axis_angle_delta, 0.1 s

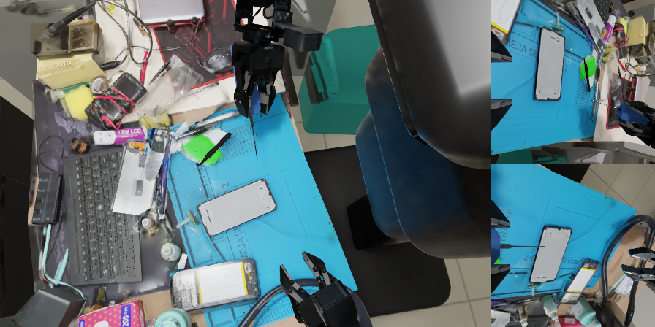R 159 -206 127, 19 73 -65, 83 24 51, 39. L 131 99 108, 27 -76 -59, -94 -34 0, 39. Camera 223 97 840, -4 -26 -96, -99 16 0

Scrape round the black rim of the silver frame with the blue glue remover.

right position: -3.3 -1.8 -2.2; rotation: 0.44 0.86 -0.25 19.6; gripper: 0.0
left position: 0.1 -0.2 0.3; rotation: -0.86 -0.50 -0.03 0.5; gripper: 4.0
